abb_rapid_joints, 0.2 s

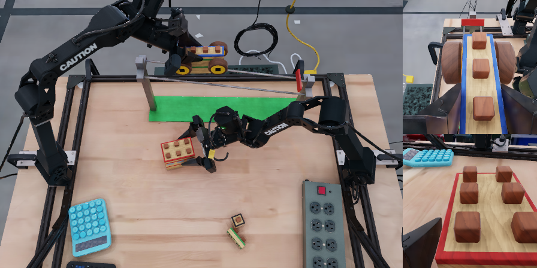R joints -17 127 60 45 -28 -10, 69 75 57, -23 92 -32, 97 24 0, 76. L joints 41 107 110 -45 34 26, 250 20 313, -2 -84 -55, -100 2 0, 31. Camera -304 2 1023, 41 1 -91, 0 -100 -1
T_ROB_R: MoveAbsJ [-16.6,126.6,59.7,45.3,-28.2,-10.1], vmax, fine, tool0;
T_ROB_R: g_MoveTo 76.3;
T_ROB_L: MoveAbsJ [40.7,107.1,110.3,-44.8,33.9,26.2], vmax, fine, tool0;
T_ROB_L: g_MoveTo 31.4;

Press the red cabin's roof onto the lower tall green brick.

T_ROB_R: MoveAbsJ [-16.7,126.5,60.0,44.4,-28.2,-10.2], vmax, fine, tool0;
T_ROB_R: g_MoveTo 35.6;
T_ROB_L: g_MoveTo 0.0;
